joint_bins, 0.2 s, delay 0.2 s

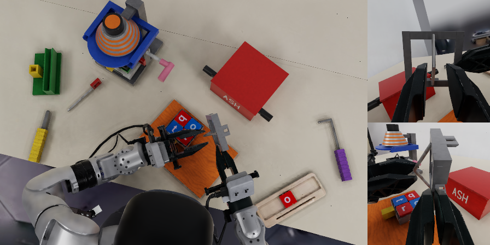R joints 17 -34 14 -40 22 0 6, 229 -75 118, 85 52 0, 52 -85 0, 2. L joints -30 41 -56 -2 -21 -36 6, 244 -32 129, 43 -87 25, -83 -49 -28, 21. Camera 85 -28 911, 23 5 -97, 21 -98 0

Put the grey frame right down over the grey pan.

128 128 128 128 128 128 128 0 128 128 128 127 128 129 128 66
